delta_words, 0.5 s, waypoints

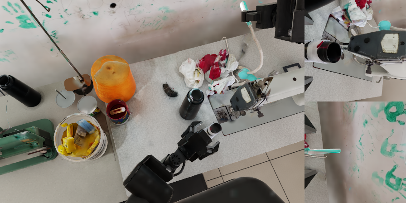R 302 480 447, -2 71 70, 98 -11 14, 61. L 199 731 146, 71 45 54, 60 0 -80, 81. Camera 822, 0 94 34, 100 0 0

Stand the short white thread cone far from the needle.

R left 1 away 1 tipaway 0 close 1 L right 15 down 7 away 11 tipaway 0 close 41
